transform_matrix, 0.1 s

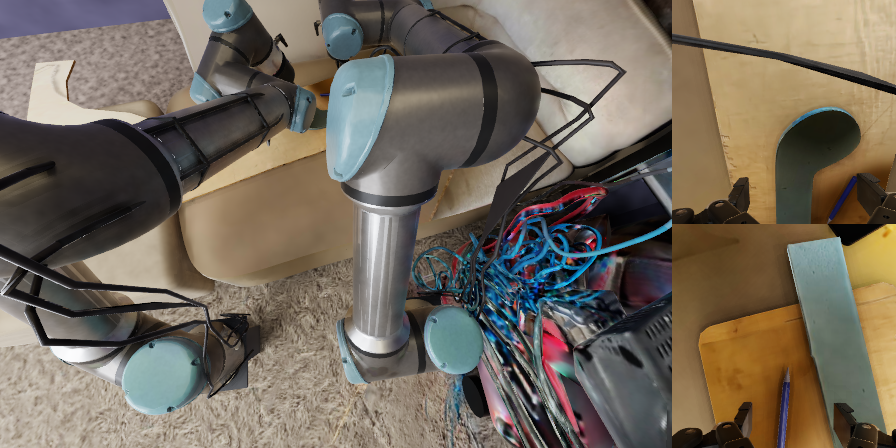R 718 -146 63, 1 -17 -99, -100 -10 1, 69. L 613 -15 105, 13 -38 -91, 95 32 0, 88. Camera 77 -11 743, 28 -9 -96, -11 -99 6
right matrix: 0.095 -0.995 0.011 0.718 -0.981 -0.096 -0.168 -0.146 0.169 0.005 -0.986 0.063; gripper: 0.069
left matrix: -0.292 0.948 0.127 0.613 0.867 0.318 -0.385 -0.015 -0.405 -0.002 -0.914 0.105; gripper: 0.088

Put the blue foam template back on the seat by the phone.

right matrix: 0.106 -0.994 0.015 0.717 -0.981 -0.107 -0.160 -0.149 0.160 0.002 -0.987 0.069; gripper: 0.082
